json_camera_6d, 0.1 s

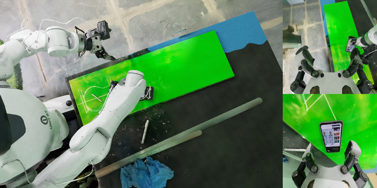R -41 -13 1114, -6 14 99, 19 -97 14, 105. L -129 -222 929, 79 -9 60, 21 97 -14, 120. Camera 1162, 1 -14 -99
{"right": {"position": [-0.041, -0.013, 1.114], "rotation": [-0.981, -0.192, -0.029, 0.186, -0.972, 0.144], "gripper": 0.105}, "left": {"position": [-0.129, -0.222, 0.929], "rotation": [0.569, -0.237, -0.787, 0.213, 0.967, -0.138], "gripper": 0.120}}

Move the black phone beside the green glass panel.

{"right": {"position": [-0.023, -0.015, 1.119], "rotation": [-0.987, -0.163, -0.015, 0.159, -0.977, 0.144], "gripper": 0.106}, "left": {"position": [-0.129, -0.222, 0.929], "rotation": [0.569, -0.237, -0.787, 0.213, 0.967, -0.138], "gripper": 0.120}}
